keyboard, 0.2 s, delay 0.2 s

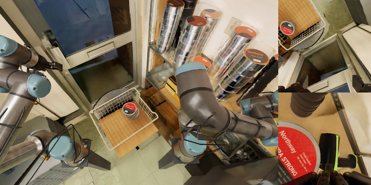R 782 758 311, 53 85 4, 85 -53 7, 0. L -479 584 526, -3 89 45, -100 -2 -3, 88. Camera 889, 0 84 54, 100 0 0

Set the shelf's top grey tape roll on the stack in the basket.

R> d5 f10 s1
